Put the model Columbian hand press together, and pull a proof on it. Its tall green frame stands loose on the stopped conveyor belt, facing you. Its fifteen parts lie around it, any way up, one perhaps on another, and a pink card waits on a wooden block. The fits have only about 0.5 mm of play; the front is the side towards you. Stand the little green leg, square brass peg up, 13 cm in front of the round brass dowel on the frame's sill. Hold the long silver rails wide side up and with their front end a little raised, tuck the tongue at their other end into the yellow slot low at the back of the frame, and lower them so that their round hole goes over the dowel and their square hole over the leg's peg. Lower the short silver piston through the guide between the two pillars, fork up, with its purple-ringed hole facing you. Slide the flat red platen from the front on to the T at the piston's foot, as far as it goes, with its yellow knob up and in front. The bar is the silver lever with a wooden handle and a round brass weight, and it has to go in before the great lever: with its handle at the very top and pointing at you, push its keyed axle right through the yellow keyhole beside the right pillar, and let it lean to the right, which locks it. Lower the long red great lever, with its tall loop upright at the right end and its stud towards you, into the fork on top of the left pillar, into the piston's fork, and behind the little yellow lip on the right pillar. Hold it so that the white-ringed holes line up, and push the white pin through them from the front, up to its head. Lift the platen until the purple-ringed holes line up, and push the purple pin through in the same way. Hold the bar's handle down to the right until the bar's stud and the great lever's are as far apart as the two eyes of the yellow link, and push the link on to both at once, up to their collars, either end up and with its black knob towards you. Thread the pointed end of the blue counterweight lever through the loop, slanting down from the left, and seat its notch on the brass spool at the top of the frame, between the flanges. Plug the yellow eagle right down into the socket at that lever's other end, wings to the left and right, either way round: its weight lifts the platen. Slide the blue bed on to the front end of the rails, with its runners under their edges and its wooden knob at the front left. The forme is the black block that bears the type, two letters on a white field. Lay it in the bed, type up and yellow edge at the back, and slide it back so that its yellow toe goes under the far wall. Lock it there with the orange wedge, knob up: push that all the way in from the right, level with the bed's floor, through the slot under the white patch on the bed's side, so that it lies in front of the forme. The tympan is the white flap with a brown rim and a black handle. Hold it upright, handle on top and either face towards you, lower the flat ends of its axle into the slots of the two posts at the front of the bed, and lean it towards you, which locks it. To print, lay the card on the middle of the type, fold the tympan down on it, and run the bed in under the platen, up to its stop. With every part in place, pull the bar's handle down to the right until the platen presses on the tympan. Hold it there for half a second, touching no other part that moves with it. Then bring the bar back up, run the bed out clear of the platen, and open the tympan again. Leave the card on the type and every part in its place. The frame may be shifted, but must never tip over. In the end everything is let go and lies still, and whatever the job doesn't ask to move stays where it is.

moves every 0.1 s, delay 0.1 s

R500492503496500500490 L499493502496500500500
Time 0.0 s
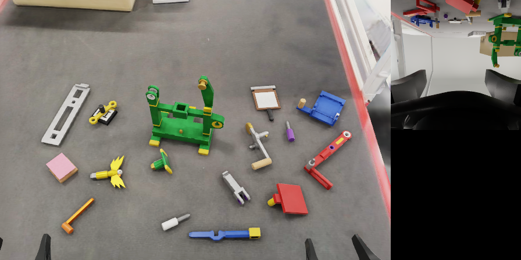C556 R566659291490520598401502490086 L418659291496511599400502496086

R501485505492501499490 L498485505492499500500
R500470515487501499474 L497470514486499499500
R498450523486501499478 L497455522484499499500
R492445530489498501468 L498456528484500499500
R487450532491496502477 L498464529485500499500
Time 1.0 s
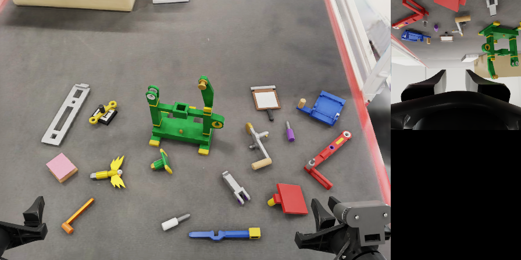C556 R559646306484550585401496484027 L417646305495550587400499495086

R468461529508491504500 L500491517486500498500
R466463527509491505500 L502494515486501499500
R464463525510491505500 L502495513486501498500
R463463523511491506500 L503496511486501498500
R463463522511491506500 L504496509486501498500
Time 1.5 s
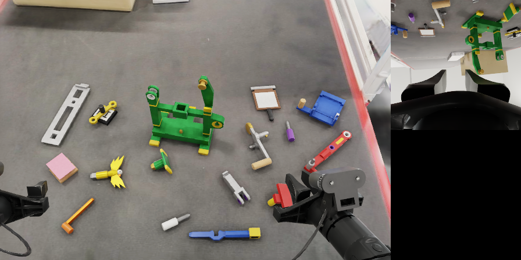C556 R547642316471549582405491472027 L416646312496568573400499496086

R462463521511492506500 L504495504492500498500
R460464521512493506500 L504492500497500499500
R461464520511493507500 L503492498
R460466519511494506500 L502491498
R459468518511495507500 L502491498
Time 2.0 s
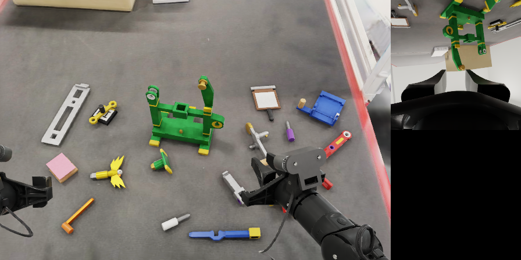C556 R530640324459543580409488460027 L417648314497576565400500496086

R461469517511496507500 L502491498
R461472515510498505500 L501492498
R460473514510499504500 L501495498
R462475513510499503500 L501496498
R463479511509500502500 L500497499
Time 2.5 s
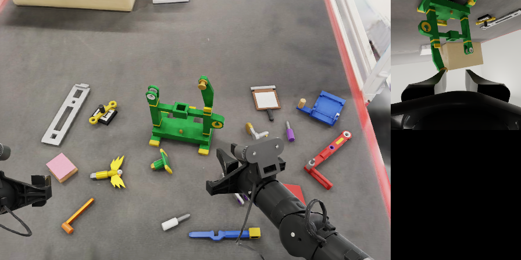C556 R514642331454540579412486455027 L417646314498576565400500496086

R462482508508500501500
R463484506508500500500
R464487503508500499500
R464489501507500498500
R465489500507500498500
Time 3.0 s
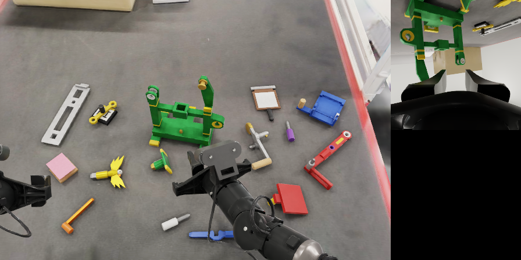C556 R499651333458542580410492457027 L418645314498575566400500496086

R467492498507500497500
R470495496506500497500
R470497495505500496500
R475487496506499499500
R477487496506499498500
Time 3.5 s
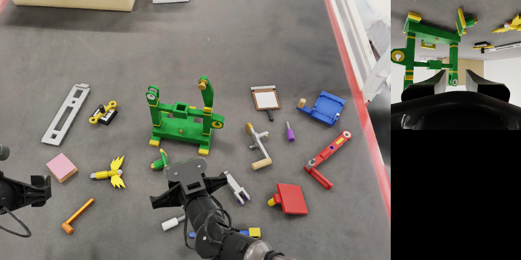C556 R490666332468549581408503461027 L418645314498575566400500496086

R478490495506500498500
R477495494505500496500
R476498493504500496500
R479485496505498500500
R480482496505498500500
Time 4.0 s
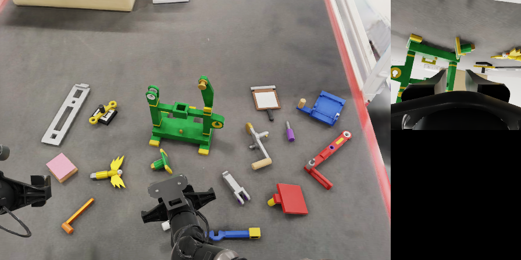C556 R487680329480554582407516466027 L418645314498575566400500496086

R480480496505497501500
R480481495505497500500
R480476497505496503500
R480474498505496504500
R480473499505496504500
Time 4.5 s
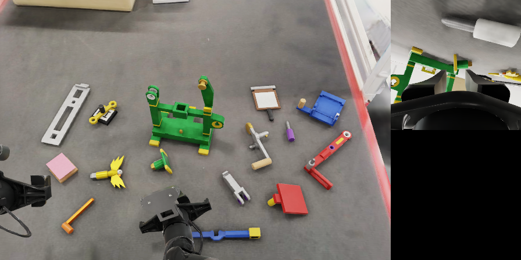C556 R486687326487557581408525469027 L418645314498575566400500496086

R479473499505496504500
R479472500505496504500
R479471500505495505500
R479470500505495505500
R479470500505495506500
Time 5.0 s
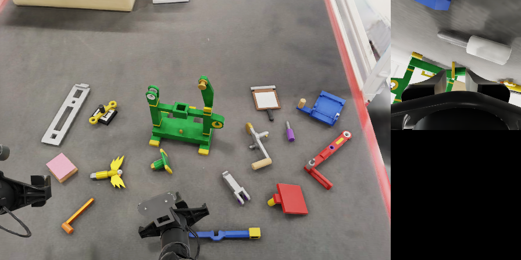C556 R486691324492557581409530470027 L418645314498575566400500496086

R479470501505495506500
R479468502505495507500
R479465503505495508500
R479463504505495508500
R479463504505495508500
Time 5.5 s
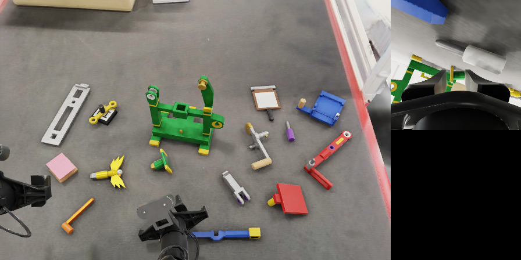C556 R486693323493558581410532470027 L418645314498575566400500496086

R479463504505495508500
R479464503505495508500
R482467502504495507500
R487475501503496505500
R492486500501497503500
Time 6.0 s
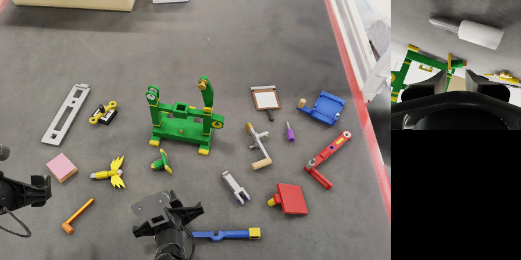C556 R482685324488554584409528469027 L418645314498575566400500496086

R495495500
R498500500
R499500500
hold
hold
